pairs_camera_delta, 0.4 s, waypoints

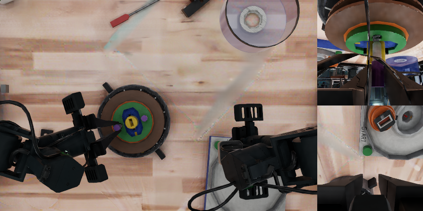R 156 94 726, -32 10 94, 4 100 -9, 21. L -92 48 725, 73 -23 64, -30 -95 0, 12. Camera 856, 0 0 -100

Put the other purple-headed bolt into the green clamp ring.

R: position x=+0 y=+0 z=+0 grip=-1 | L: position x=+0 y=+0 z=+4 rotation rx=+0.2 ry=-0.1 rz=+0.1 grip=-12
